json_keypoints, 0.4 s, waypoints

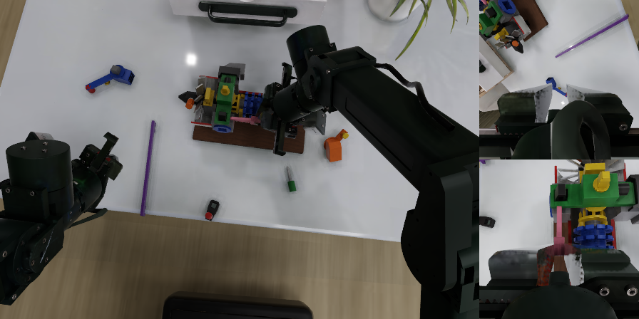R 446 -8 143, 0 50 -87, 100 -7 -5, 11. L 322 239 214, 56 -3 -83, -68 55 -48, 21. Camera 207 12 773, 24 2 -97, 7 -100 0
{"right": {"points": [446.7, -67.7, 247.1, 430.5, -6.9, 143.7, 461.8, -9.2, 142.3]}, "left": {"points": [254.3, 243.0, 313.4, 307.9, 250.5, 204.4, 335.8, 227.7, 224.2]}}

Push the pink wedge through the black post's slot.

{"right": {"points": [447.9, -66.6, 246.8, 437.8, -5.2, 143.8, 457.7, -6.5, 143.0]}, "left": {"points": [254.4, 243.0, 313.6, 307.5, 250.7, 204.2, 336.1, 227.4, 224.5]}}
